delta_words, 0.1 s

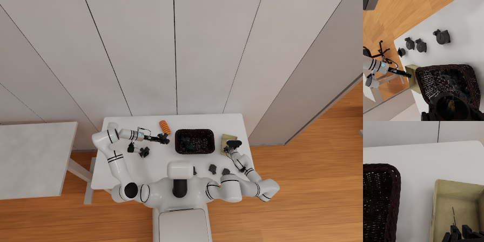R 353 1366 583, 0 78 62, 100 1 -1, 12. L -128 1167 548, 80 59 10, -59 75 31, 54. Camera 1444, 0 86 51, 100 0 0

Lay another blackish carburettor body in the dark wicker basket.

R left 7 up 30 near 11 ccw 2 open 1 L right 2 down 1 close 41
